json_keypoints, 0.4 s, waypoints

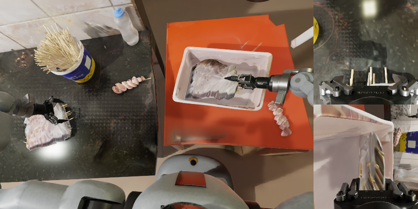R 502 -161 32, 24 87 -42, 7 42 91, 47. L 343 638 43, 15 -34 -93, -92 -39 0, 101. Camera 137 -8 973, 25 18 -95, 5 -98 -17
{"right": {"points": [472.6, -266.2, 82.1, 499.2, -175.1, 1.4, 503.9, -147.4, 61.8]}, "left": {"points": [325.2, 678.3, 154.2, 286.9, 613.6, 42.7, 398.5, 661.4, 42.7]}}

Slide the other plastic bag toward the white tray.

{"right": {"points": [471.4, -267.1, 73.2, 494.9, -186.2, -29.2, 503.1, -138.4, 72.8]}, "left": {"points": [325.5, 679.0, 134.9, 306.0, 622.1, 23.4, 380.5, 654.6, 23.5]}}
